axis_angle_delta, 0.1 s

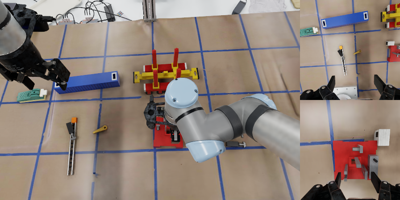R 379 -79 81, 0 0 -100, 100 -6 0, 69. L 428 268 352, -7 3 -100, -6 -100 -2, 87. Camera 178 -25 797, 41 4 -91, -2 -100 -6

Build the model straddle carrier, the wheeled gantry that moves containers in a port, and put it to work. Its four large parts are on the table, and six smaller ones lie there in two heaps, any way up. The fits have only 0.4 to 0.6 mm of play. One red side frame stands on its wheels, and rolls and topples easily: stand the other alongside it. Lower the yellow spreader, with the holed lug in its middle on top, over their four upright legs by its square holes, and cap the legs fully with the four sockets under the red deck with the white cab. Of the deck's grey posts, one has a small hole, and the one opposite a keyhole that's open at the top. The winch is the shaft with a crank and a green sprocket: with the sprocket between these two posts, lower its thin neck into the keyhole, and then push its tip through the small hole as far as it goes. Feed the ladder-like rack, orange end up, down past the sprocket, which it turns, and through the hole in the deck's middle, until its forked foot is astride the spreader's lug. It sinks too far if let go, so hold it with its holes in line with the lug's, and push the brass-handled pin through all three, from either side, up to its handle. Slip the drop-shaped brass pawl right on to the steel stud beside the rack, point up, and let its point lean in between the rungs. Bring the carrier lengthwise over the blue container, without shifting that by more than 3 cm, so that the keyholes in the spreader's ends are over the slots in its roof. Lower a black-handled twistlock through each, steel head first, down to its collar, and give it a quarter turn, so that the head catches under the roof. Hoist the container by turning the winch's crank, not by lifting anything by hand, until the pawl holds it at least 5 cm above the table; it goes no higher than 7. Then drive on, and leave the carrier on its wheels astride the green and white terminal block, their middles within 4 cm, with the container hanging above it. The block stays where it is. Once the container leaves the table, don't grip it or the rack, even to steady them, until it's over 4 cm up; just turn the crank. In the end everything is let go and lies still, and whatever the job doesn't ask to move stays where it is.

right position: 0.0 0.0 -1.7; rotation: 0.02 0.23 -0.97 0.1; gripper: 6.8
left gripper: 8.7
